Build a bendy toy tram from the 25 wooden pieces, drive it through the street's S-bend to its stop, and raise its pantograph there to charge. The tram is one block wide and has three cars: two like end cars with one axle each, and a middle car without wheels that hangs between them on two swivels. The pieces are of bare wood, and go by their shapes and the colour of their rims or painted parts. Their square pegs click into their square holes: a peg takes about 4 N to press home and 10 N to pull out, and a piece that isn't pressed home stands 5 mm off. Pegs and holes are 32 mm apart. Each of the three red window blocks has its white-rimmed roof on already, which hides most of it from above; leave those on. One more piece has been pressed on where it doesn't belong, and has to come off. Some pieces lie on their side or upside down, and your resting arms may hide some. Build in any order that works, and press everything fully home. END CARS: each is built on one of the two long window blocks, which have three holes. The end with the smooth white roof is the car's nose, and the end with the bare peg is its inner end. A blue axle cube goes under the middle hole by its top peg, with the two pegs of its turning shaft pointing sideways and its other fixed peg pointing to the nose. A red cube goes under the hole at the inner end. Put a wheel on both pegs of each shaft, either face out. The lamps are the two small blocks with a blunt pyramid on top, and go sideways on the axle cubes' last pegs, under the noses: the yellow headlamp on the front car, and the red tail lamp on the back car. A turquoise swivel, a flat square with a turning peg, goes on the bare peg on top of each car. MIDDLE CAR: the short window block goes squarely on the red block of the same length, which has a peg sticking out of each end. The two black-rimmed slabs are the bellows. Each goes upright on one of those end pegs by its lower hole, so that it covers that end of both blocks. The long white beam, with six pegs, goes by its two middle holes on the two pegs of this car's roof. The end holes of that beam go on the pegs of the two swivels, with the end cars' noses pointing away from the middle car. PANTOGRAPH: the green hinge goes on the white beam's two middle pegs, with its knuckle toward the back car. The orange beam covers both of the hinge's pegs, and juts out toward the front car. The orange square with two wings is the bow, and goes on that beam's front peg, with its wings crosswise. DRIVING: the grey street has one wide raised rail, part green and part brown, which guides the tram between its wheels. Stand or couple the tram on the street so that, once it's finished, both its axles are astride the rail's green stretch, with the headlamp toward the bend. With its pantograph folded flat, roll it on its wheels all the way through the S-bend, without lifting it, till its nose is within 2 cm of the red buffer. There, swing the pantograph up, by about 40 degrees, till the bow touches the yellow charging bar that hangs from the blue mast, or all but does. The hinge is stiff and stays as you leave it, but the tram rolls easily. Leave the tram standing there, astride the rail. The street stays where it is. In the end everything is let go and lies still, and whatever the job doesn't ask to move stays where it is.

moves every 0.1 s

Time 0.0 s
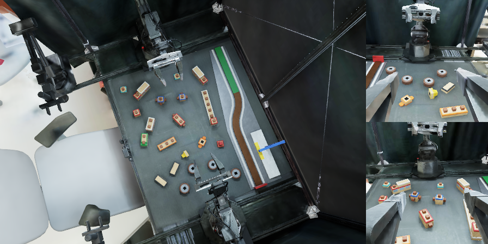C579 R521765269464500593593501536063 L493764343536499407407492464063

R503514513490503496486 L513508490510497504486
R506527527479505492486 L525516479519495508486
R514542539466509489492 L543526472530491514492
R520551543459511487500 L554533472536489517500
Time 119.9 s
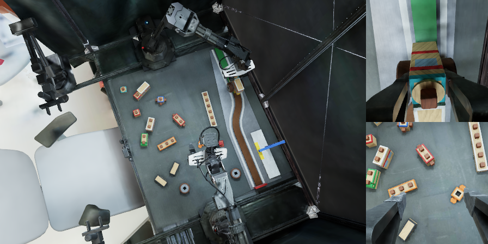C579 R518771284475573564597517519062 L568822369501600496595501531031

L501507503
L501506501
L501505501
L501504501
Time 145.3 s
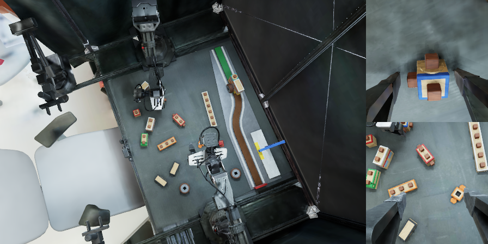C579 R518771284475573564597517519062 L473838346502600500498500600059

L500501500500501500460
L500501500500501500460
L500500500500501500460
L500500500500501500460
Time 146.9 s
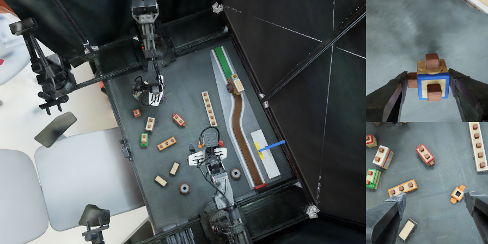C579 R518771284475573564597517519062 L473829349501600501519499598042

L497493500497523500490
L497498501498525500490
L497511502499520500490
L497522501499515499490
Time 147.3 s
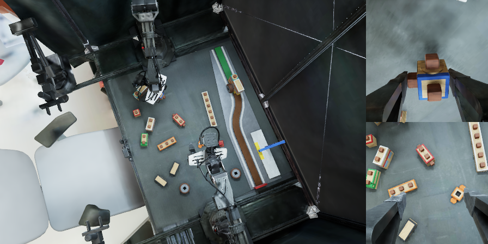C579 R518771284475573564597517519062 L473831350501600499545500589042

L497526500499508499490
L498526501499504500490
L498515500
L498507500
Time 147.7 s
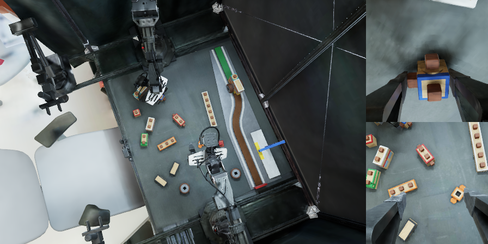C579 R518771284475573564597517519062 L472838350501600498549501587042

L498501500
hold
L498500500
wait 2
L499500500500500499517
L499500500500500499517
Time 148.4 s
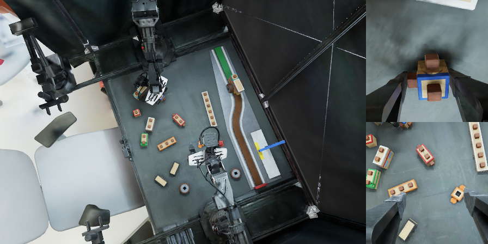C579 R518771284475573564597517519062 L472839350501600498549501587049

L499500500500500500515
hold
hold
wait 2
L501486498
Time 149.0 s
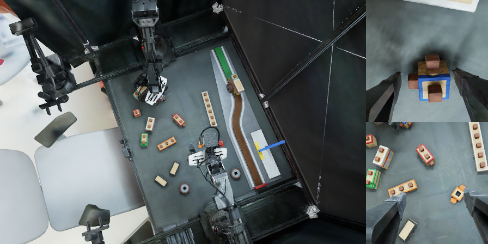C579 R518771284475573564597517519062 L472838351501600499550500587058

L501471498
L495460497499493500500
L491456495498485500500
L480459496499472501500
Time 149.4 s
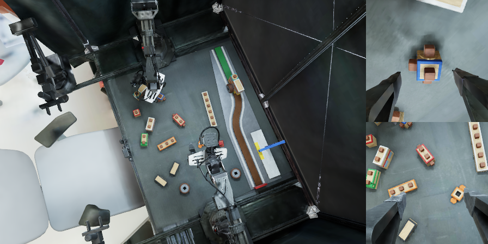C579 R518771284475573564597517519062 L470827351501600500536499593058

L471462497499462501500
L470469499499463501491
L472475499499468501491
L478481499499475501495
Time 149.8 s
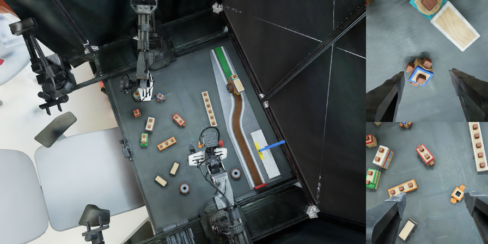C579 R518771284475573564597517519062 L461819353501600502491498600050

L482484498498479500500
L478484500499474500500
L473481502499467500500
L470482504499464500500
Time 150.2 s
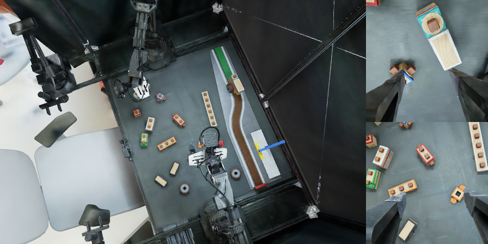C579 R518771284475573564597517519062 L453815355501600504454497589050

L470484504499464500500
L475491501498473500500
L481497498498481500500
L489509494497490499500
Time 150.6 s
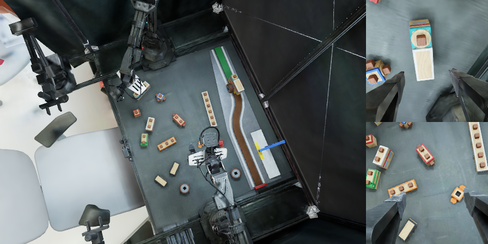C579 R518771284475573564597517519062 L445814357501600504427498568050

L494519491497496498500
L498516494
L499508497
L500503498
